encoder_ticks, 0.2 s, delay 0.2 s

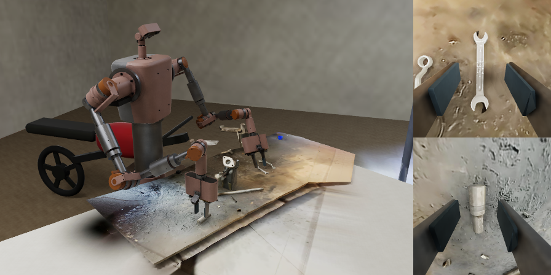R joints 130 -70 -97 -82 23 120 110, 464 -417 48, 1 0 -100, -96 27 -1, 42. L joints -113 -86 129 -92 -18 78 1, 582 169 32, 36 -33 -87, -67 -75 0, 50. Camera 941 -1679 865, -32 88 -34, 94 34 0
3526,1253,949,1112,2305,3414,3294,42,768,1067,3512,996,1840,2938,2054,50

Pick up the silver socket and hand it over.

3521,1257,950,1108,2306,3415,3300,42,757,1055,3530,1000,1857,2943,2051,50
